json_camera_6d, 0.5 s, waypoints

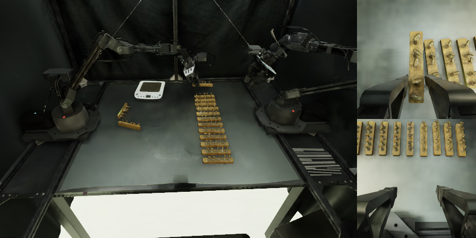R 319 -163 894, -57 65 50, -3 -63 78, 54. L 107 -195 1088, 57 66 48, -5 62 -79, 22. Camera 588, -1 -79 -62
{"right": {"position": [0.319, -0.163, 0.894], "rotation": [-0.821, -0.430, -0.374, -0.028, -0.626, 0.780], "gripper": 0.054}, "left": {"position": [0.107, -0.195, 1.088], "rotation": [0.818, -0.425, -0.388, -0.054, 0.615, -0.786], "gripper": 0.022}}

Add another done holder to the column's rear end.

{"right": {"position": [0.319, -0.163, 0.894], "rotation": [-0.821, -0.431, -0.376, -0.029, -0.626, 0.780], "gripper": 0.054}, "left": {"position": [0.115, -0.174, 1.112], "rotation": [0.823, -0.446, -0.353, 0.006, 0.627, -0.779], "gripper": 0.000}}
